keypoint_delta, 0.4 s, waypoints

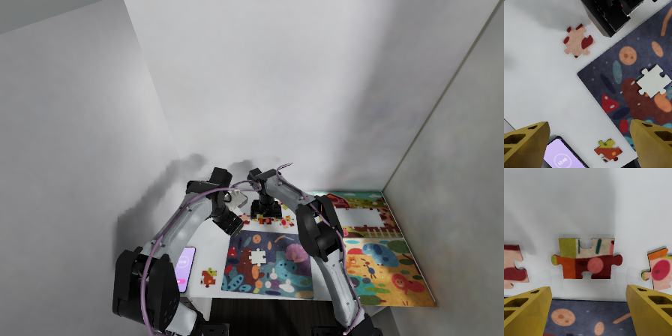R 36 785 489, 0 100 1, 100 0 -2, 67. L -103 671 410, 13 96 24, 75 6 -65, 72. Camera 821, -2 71 71, 100 3 0

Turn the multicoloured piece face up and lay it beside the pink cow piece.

R605430459502498525493499536 L598549462407503410532514474
